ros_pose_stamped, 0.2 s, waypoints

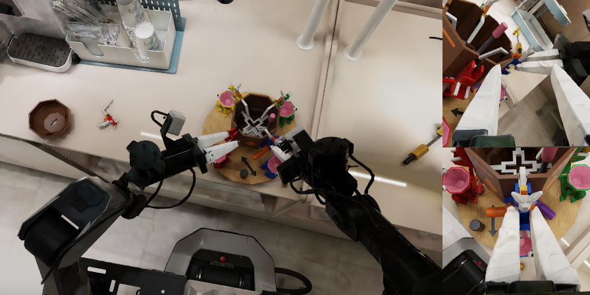R 406 -70 172, 54 53 -66, 70 -72 0, 10. L 385 51 222, 54 -84 -9, -56 -44 71, 50. Camera 164 24 935, 27 5 -96, 17 -99 0
right_pose: {position: {x: 0.4064, y: -0.0696, z: 0.1715}, orientation: {x: -0.844, y: -0.343, z: -0.382, w: 0.157}}
right_gripper: {position: 0.0096}
left_pose: {position: {x: 0.3852, y: 0.0511, z: 0.2221}, orientation: {x: 0.735, y: -0.076, z: 0.422, w: 0.525}}
left_gripper: {position: 0.0497}

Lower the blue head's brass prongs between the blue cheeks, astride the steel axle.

right_pose: {position: {x: 0.4064, y: -0.0696, z: 0.1700}, orientation: {x: -0.844, y: -0.343, z: -0.382, w: 0.157}}
right_gripper: {position: 0.0246}
left_pose: {position: {x: 0.3851, y: 0.0510, z: 0.2223}, orientation: {x: 0.735, y: -0.076, z: 0.422, w: 0.525}}
left_gripper: {position: 0.0499}
